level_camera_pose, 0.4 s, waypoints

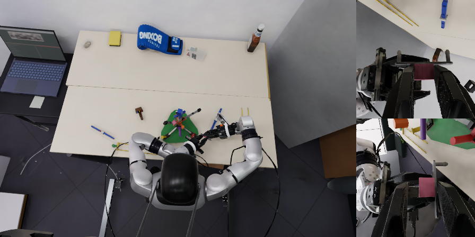R 147 933 245, -90 43 -11, 43 90 0, 30. L 136 940 236, 70 45 56, -71 35 61, 19. Camera 1079, 1 94 33, 100 -1 0
R537733311410543489543590500030 L534735309570545556429535561019

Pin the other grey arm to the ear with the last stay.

R544731312411545489545589500030 L534734310570544557429535561000
